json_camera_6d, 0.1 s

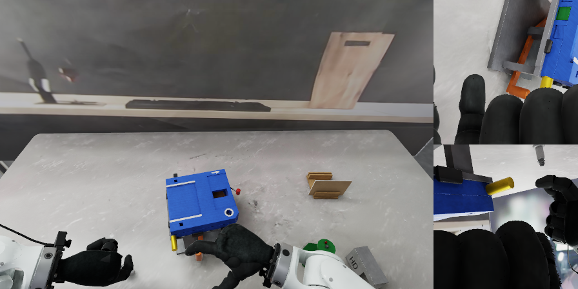R -22 275 520, -75 66 8, 58 71 -41, 71, tips -27 -105 192, -10 -199 205, 2 -129 114, 45 -151 89, 21 -128 75. L -247 286 589, 1 27 96, 100 -4 0, 31, tips -26 140 205, -24 171 193, -16 130 115, -2 131 104, 11 127 98. Camera 711, 1 -72 -70
{"right": {"position": [-0.022, 0.275, 0.520], "rotation": [0.324, 0.262, 0.909, 0.576, 0.707, -0.410], "gripper": 0.071, "thumb": [-0.027, -0.105, 0.192], "index": [-0.010, -0.199, 0.205], "middle": [0.002, -0.129, 0.114], "ring": [0.045, -0.151, 0.089], "little": [0.021, -0.128, 0.075]}, "left": {"position": [-0.247, 0.286, 0.589], "rotation": [-0.040, -0.963, 0.266, 0.999, -0.040, 0.003], "gripper": 0.031, "thumb": [-0.026, 0.140, 0.205], "index": [-0.024, 0.171, 0.193], "middle": [-0.016, 0.130, 0.115], "ring": [-0.002, 0.131, 0.104], "little": [0.011, 0.127, 0.098]}}

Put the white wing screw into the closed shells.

{"right": {"position": [-0.022, 0.275, 0.520], "rotation": [0.325, 0.262, 0.909, 0.577, 0.707, -0.410], "gripper": 0.073, "thumb": [-0.026, -0.105, 0.192], "index": [-0.009, -0.198, 0.204], "middle": [0.002, -0.129, 0.114], "ring": [0.045, -0.151, 0.089], "little": [0.021, -0.128, 0.075]}, "left": {"position": [-0.245, 0.305, 0.599], "rotation": [-0.007, -0.963, 0.268, 1.000, -0.003, 0.014], "gripper": 0.034, "thumb": [-0.025, 0.141, 0.205], "index": [-0.024, 0.170, 0.193], "middle": [-0.016, 0.130, 0.115], "ring": [-0.002, 0.131, 0.104], "little": [0.011, 0.127, 0.097]}}
